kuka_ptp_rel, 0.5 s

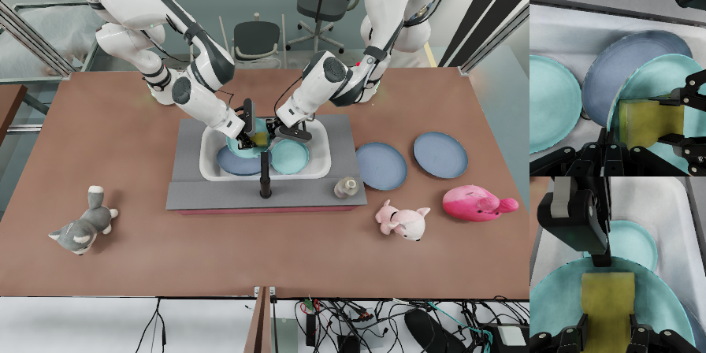R joints 21 13 24 -119 33 143 -71, 410 -32 220, -8 48 -87, 100 4 -8, 44. L joints -27 8 -21 -125 -27 149 -26, 398 41 226, 1 -44 -90, 1 -90 44, 4. Camera 826 24 937, -34 -2 -94, 0 100 -2

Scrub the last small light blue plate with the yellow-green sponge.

R: PTP_REL {A1 -1.96, A2 -0.82, A3 -0.25, A4 -0.91, A5 1.67, A6 -1.41, A7 -3.37}
R: GRIP(4.7)
L: PTP_REL {A1 0.00, A2 -0.01, A3 -0.06, A4 0.00, A5 0.03, A6 -0.05, A7 -0.04}
L: GRIP(0.0)
